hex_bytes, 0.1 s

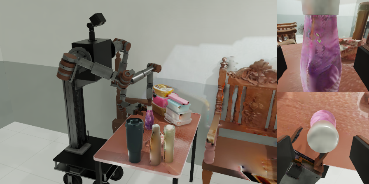R 88 725 1748, 1 100 0, -10 0 -100, 60. L 54 820 1776, 75 2 -66, -66 0 -75, 72. Camera 949, 0 34 94, 100 0 0

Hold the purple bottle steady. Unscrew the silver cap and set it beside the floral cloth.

80080182780080080031680B800828800800800007
